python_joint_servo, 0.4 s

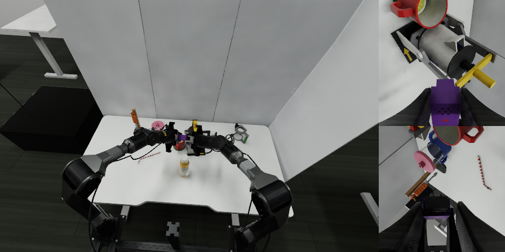R joints 30 95 -68 49 27 66, 372 -25 238, 48 64 -60, -78 0 -63, 32. L joints -33 95 -72 -14 24 -100, 384 30 231, 54 -49 -68, 77 -4 64, 28. Camera -116 -43 938, 63 3 -77, 8 -100 3
right.servo_j([0.531, 1.662, -1.186, 0.857, 0.465, 1.144])
right.gripper.move(0.032)
left.servo_j([-0.585, 1.654, -1.249, -0.236, 0.417, -1.746])
left.gripper.move(0.028)

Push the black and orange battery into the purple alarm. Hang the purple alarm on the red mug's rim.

right.servo_j([0.487, 1.529, -1.160, 0.602, 0.546, 1.041])
left.servo_j([-0.570, 1.651, -1.101, 0.117, 0.144, -1.566])
left.gripper.move(0.012)
